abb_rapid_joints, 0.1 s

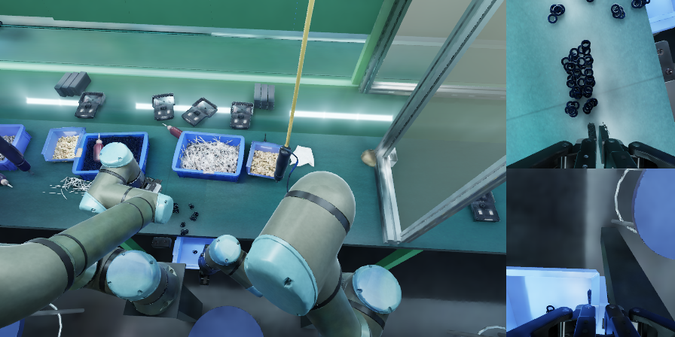R joints 150 -60 139 -188 -82 -29, 83 181 -57, 3 34 -94, -100 0 -3, 7. L joints 79 -105 152 -138 -90 -84, 276 387 32, 0 0 -100, -96 29 0, 6. Camera -140 8 1002, 51 1 -86, 5 -100 1
T_ROB_R: MoveAbsJ [149.8,-60.5,139.2,-187.8,-82.1,-28.5], vmax, fine, tool0;
T_ROB_R: g_MoveTo 7.2;
T_ROB_L: MoveAbsJ [78.8,-104.9,152.3,-138.3,-90.1,-83.7], vmax, fine, tool0;
T_ROB_L: g_MoveTo 6.0;

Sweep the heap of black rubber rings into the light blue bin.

T_ROB_R: g_MoveTo 0.0;
T_ROB_L: MoveAbsJ [78.1,-103.0,153.8,-141.6,-90.1,-85.5], vmax, fine, tool0;
T_ROB_L: g_MoveTo 6.7;
